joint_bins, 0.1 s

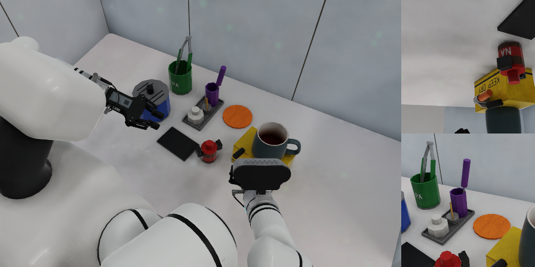R joints -22 94 -107 -119 -119 -35 149, 335 -182 155, 70 46 -55, 52 -85 -6, 29. L joints -10 -86 110 93 68 53 79, 318 57 199, 24 -88 -41, 97 26 0, 27. Camera -61 -293 835, 51 30 -81, 51 -86 0

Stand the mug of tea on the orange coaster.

137 117 139 124 133 115 143 117 128 128 128 128 128 128 128 107
